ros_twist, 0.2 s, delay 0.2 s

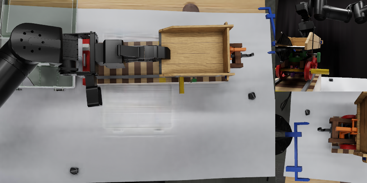R 447 -411 175, -16 2 -99, 98 6 -16, 9. L 421 -120 143, 0 -99 12, 1 -12 -99, 4. Camera 295 -1 699, 7 -10 -99, -1 -100 9

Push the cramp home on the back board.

right_twist: {linear: {x: -0.070, y: 0.091, z: 0.013}, angular: {x: -0.17, y: -0.26, z: 0.02}}
right_gripper: {position: 0.000}
left_twist: {linear: {x: 0.000, y: 0.000, z: 0.000}, angular: {x: 0.00, y: 0.00, z: 0.00}}
left_gripper: {position: 0.000}
